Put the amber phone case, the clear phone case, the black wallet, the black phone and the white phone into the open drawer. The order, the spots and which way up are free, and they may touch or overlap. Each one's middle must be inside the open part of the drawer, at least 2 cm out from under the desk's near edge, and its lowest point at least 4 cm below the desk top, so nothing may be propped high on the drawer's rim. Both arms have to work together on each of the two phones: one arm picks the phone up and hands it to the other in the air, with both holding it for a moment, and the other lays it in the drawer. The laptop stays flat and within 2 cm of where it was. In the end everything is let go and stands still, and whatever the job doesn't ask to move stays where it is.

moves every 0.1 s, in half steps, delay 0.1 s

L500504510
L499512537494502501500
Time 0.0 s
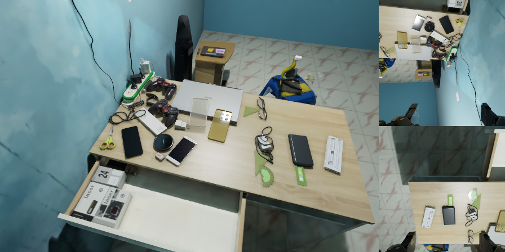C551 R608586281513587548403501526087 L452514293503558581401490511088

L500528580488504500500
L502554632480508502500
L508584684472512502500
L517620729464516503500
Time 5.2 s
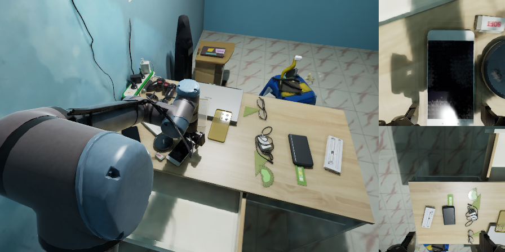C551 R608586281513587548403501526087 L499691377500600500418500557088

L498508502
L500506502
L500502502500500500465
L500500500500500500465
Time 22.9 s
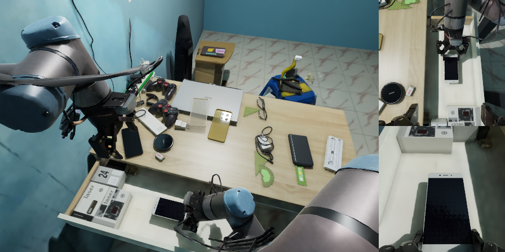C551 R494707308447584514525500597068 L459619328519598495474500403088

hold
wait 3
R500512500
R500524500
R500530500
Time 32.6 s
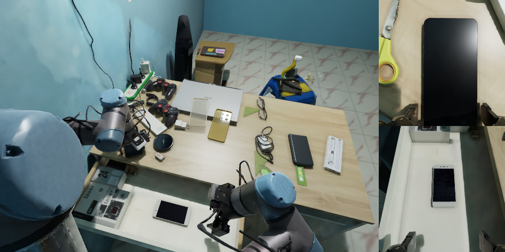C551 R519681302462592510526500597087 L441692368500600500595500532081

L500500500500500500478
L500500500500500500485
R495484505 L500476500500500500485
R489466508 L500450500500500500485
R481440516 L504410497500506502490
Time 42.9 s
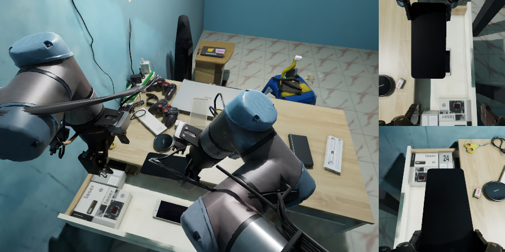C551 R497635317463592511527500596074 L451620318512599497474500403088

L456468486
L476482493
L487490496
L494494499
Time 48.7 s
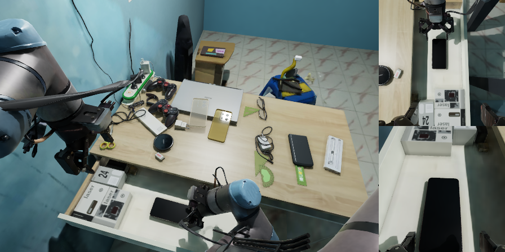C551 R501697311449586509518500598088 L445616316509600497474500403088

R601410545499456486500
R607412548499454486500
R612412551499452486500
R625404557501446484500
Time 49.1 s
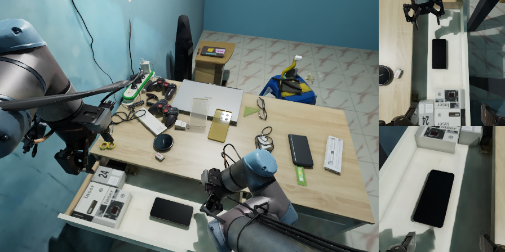C551 R514686318454589499498500600088 L445616316509600497474500403088

R635398563502442481500
R607418548503454485500
R609418548503454485500
R598426542504458487500
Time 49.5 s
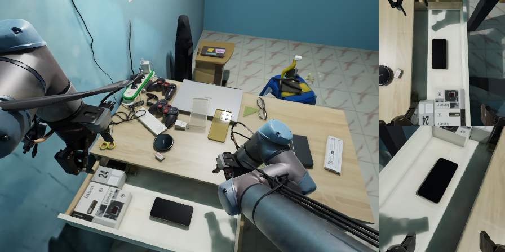C551 R528675325462592491476500597088 L445616316509600497474500403088

R594430540504460487500
R569446531504470491500
R547464519503480493500
R527478511501488496500
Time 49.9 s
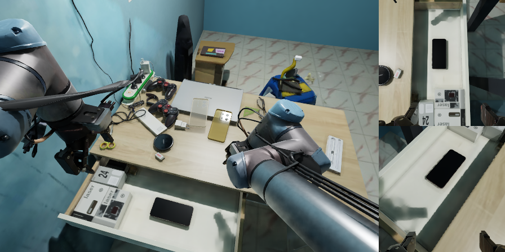C551 R538668329468594487462500592088 L445616316509600497474500403088

R513488506502494498500
R507492503
R504494499
R502496500
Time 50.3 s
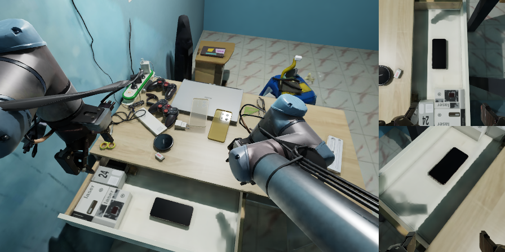C551 R540667330469594486460500591088 L445616316509600497474500403088

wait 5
R502502502
R513504512502496500500
R527508525506488499500
R545510544510480498500
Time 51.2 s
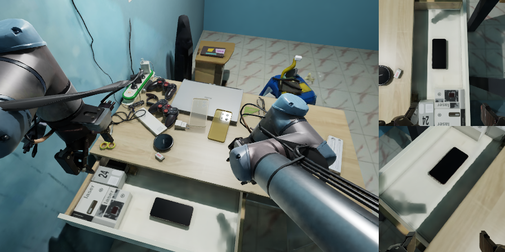C551 R541666331470594487459499591088 L445616316509600497474500403088

R567516562515472495500
R589520578519464492500
R608524591523456491500
R628526599522450489500
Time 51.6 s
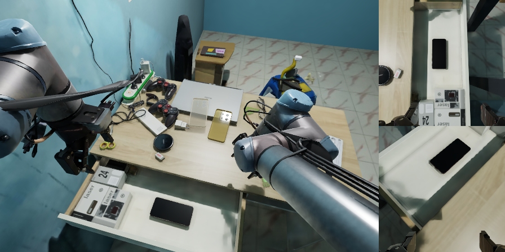C551 R549668339473596490448494585088 L445616316509600497474500403088

R645530604524444487500
R662532606524440485500
R674534606523438483500
R685536602521436482500
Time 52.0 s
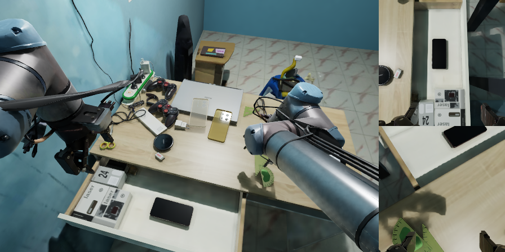C551 R567671351480598495429489570088 L445616316509600497474500403088

R692538594518436480500
R694538586515436481500
R692538574513438481500
R686536565509440482500
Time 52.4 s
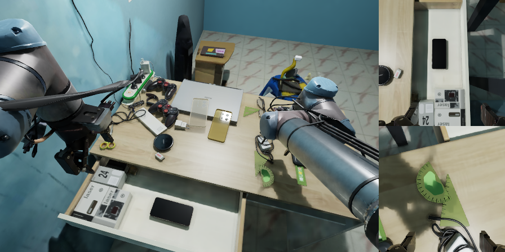C551 R590675363489599498412491547088 L445616316509600497474500403088

R674534553507444482500
R660532544505450483500
R639528533503456485500
R613524524502466487500
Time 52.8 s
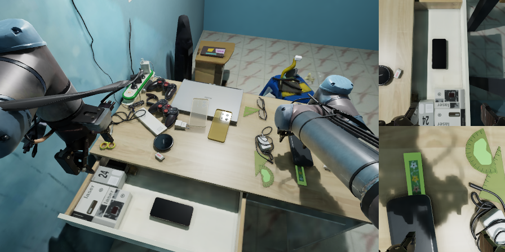C551 R610679369496600500404496526088 L445616316509600497474500403088

R583518516500474492500
R553512510499484494500
R531508504500490498500
R516506501
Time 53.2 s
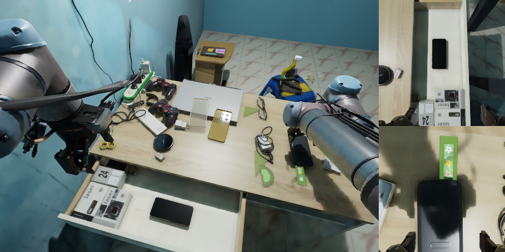C551 R619680371500600500401500516088 L445616316509600497474500403088

R508506500
R504506499
R502504502
hold
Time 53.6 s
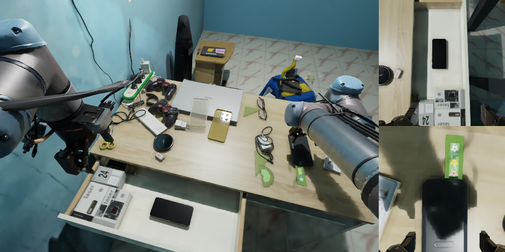C551 R621681371500600500401500515088 L445616316509600497474500403088

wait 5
R500512498
R502524498
R504534499
R504544497
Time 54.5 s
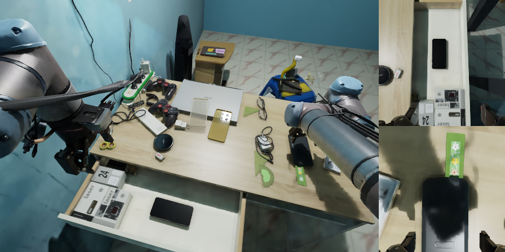C551 R621682371500600500401500515088 L445616316509600497474500403088

R504548499
R502550498
R502540498
R502534498
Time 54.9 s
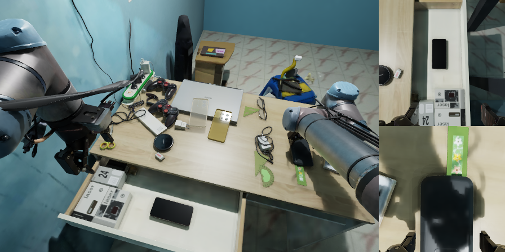C551 R621688371500600500401500515088 L445616316509600497474500403088

R502526498
R502518500
R500512500
R500508500
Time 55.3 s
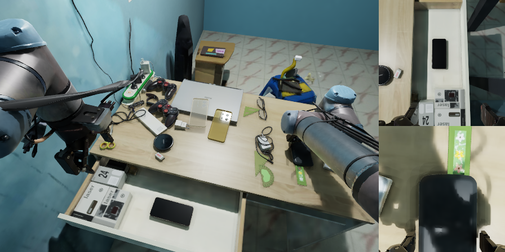C551 R621691371500600500401500515088 L445616316509600497474500403088

R500506498
R500504498500502498469
R500502498500502498469
R500502498500502498469
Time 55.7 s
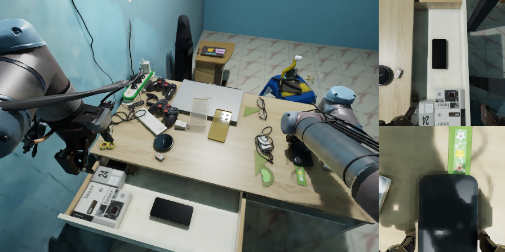C551 R621691371500600500401500516088 L445616316509600497474500403088

hold
R500500500500500500479
R498498500500500500484
R498474500500500500484
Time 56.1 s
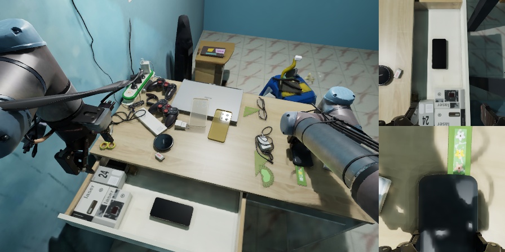C551 R621691371500600500401500516073 L445616316509600497474500403088

R498450500500500500484
R488412492
R479376488500504500490
R451370467500510500490
R425372450500516500490
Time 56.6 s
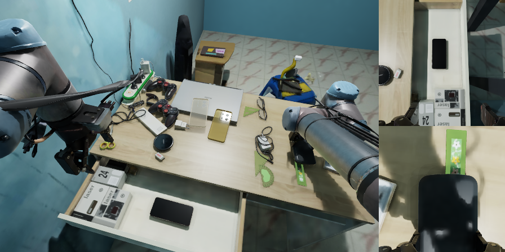C551 R620682370500600499401500517073 L445616316509600497474500403088

R417392443502518502490
R417412441500518502490
R438438457502512502490
R460460471500508500490
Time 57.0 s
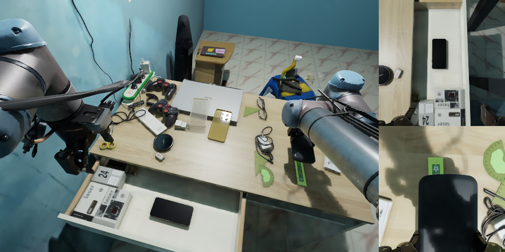C551 R610669363500600500403500524073 L445616316509600497474500403088

R476476484
R488486492
R495490497
R498492498
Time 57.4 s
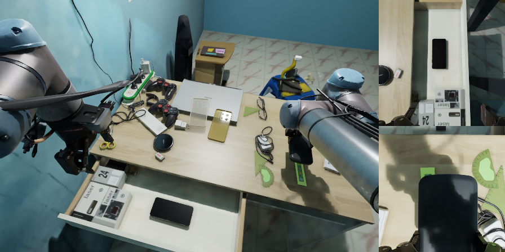C551 R607667361500600499403500526073 L445616316509600497474500403088

R500494500
R500496500
hold
hold
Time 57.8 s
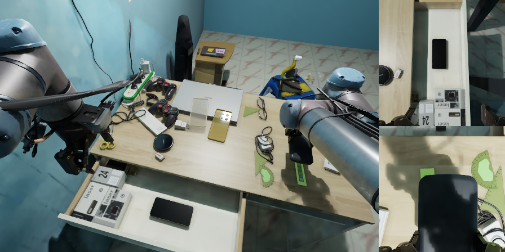C551 R607666361500600499403501526073 L445616316509600497474500403088

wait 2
R481502498
R432506487
R361514467
R281524434
R308520438
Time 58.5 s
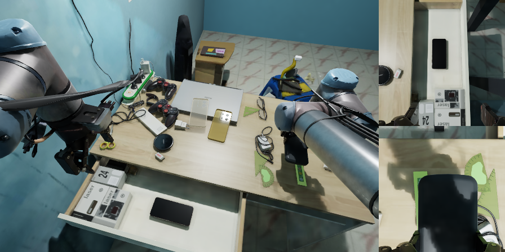C551 R597667359500600499403501526073 L445616316509600497474500403088

R265528404
R237536365
R285530382
R267538344
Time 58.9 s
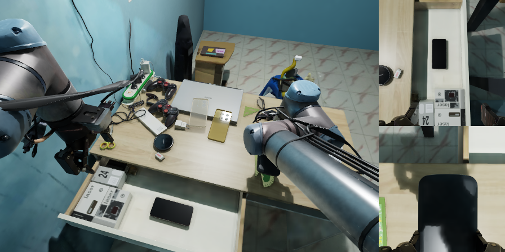C551 R567671347500600500403501526073 L445616316509600497474500403088

R335528378
R322536344
R323540317
R362534348
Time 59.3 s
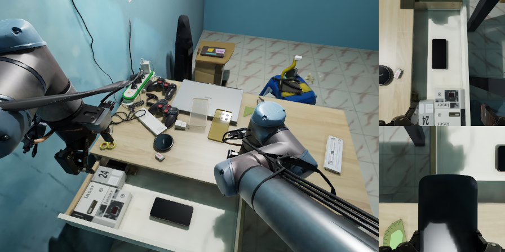C551 R545675330500600500403501526073 L445616316509600497474500403088

R372536336
R398534347
R421530371
R447522409
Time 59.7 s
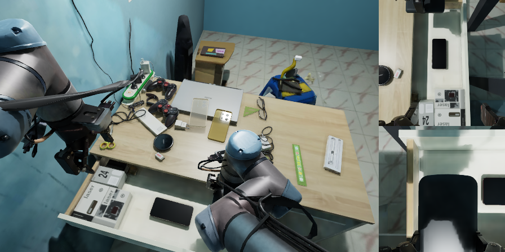C551 R530679311500600500403501526073 L445616316509600497474500403088

R470514443
R486508468
R493504485
R496502493
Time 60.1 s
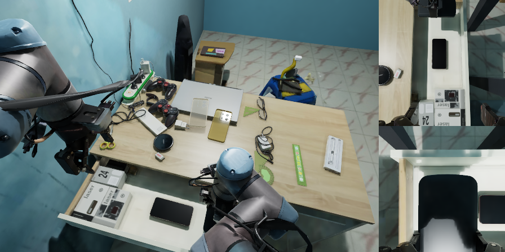C551 R526680304500600500403501526073 L445616316509600497474500403088

R497502496
hold
hold
hold
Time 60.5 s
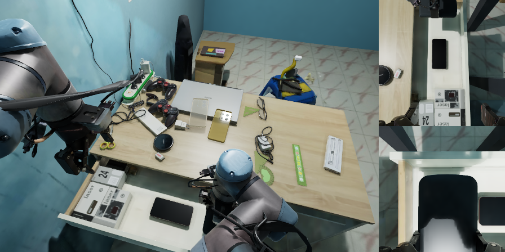C551 R526680304500600500403500526073 L445616316509600497474500403088

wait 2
R502512500
R502524500
R502536500
R502544500
R502548500
R502550500
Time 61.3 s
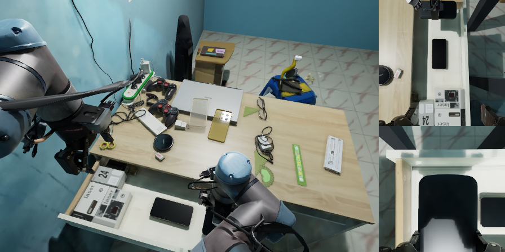C551 R526684304500600500403500526073 L445616316509600497474500403088

R502550500
R502540500
R502540500
R502542500
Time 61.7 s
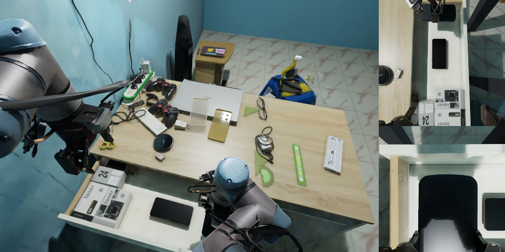C551 R526690304500600500403500526073 L445616316509600497474500403088

R502546500
R502548500
R502550500
R502550500
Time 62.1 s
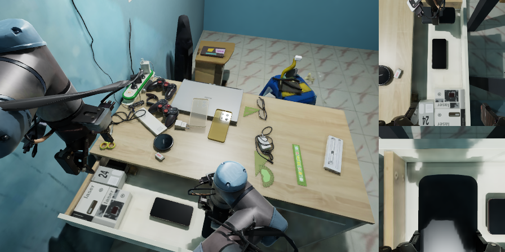C551 R526695304500600500403500526073 L445616316509600497474500403088

R502550500
R502540500
R502540500
R502542500
